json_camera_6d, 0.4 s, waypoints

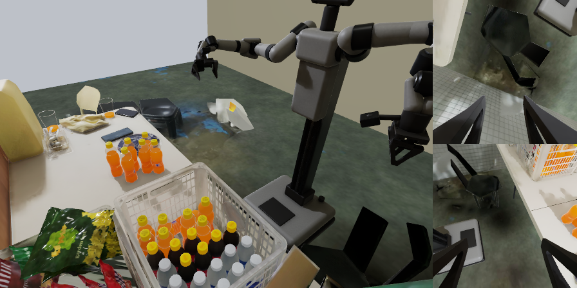R -43 -340 1240, 29 90 -32, -94 20 -29, 89. L 471 33 645, 0 82 57, 46 -51 73, 45. Base. Camera 772, 0 -83 -56
{"right": {"position": [-0.043, -0.340, 1.240], "rotation": [0.197, -0.389, -0.900, -0.936, 0.200, -0.291], "gripper": 0.089}, "left": {"position": [0.471, 0.033, 0.645], "rotation": [-0.890, -0.255, 0.377, 0.455, -0.506, 0.733], "gripper": 0.045}, "base": [0.000, 0.000, 0.000]}

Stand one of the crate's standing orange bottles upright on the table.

{"right": {"position": [-0.043, -0.340, 1.240], "rotation": [0.199, -0.388, -0.900, -0.935, 0.198, -0.293], "gripper": 0.089}, "left": {"position": [0.471, 0.033, 0.645], "rotation": [-0.890, -0.255, 0.378, 0.456, -0.506, 0.732], "gripper": 0.045}, "base": [0.017, -0.011, 0.000]}
